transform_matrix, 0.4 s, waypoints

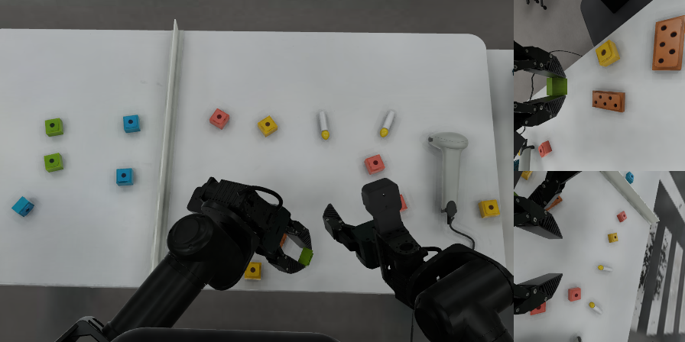R 393 -188 112, 62 24 -74, 35 -94 0, 61. L 305 -103 60, -19 -48 -86, 93 -38 0, 31. Camera 116 -23 1155, 31 1 -95, 2 -100 0
right matrix: 0.698 0.350 0.624 0.393 0.259 -0.937 0.236 -0.188 0.667 -0.003 -0.745 0.112; gripper: 0.061
left matrix: 0.325 0.926 -0.192 0.305 0.793 -0.377 -0.479 -0.103 -0.516 0.003 -0.857 0.060; gripper: 0.031

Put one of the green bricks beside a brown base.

right matrix: 0.698 0.351 0.624 0.393 0.259 -0.936 0.237 -0.188 0.667 -0.004 -0.745 0.112; gripper: 0.060
left matrix: 0.328 0.925 -0.192 0.307 0.802 -0.380 -0.461 -0.099 -0.500 -0.003 -0.866 0.055; gripper: 0.019
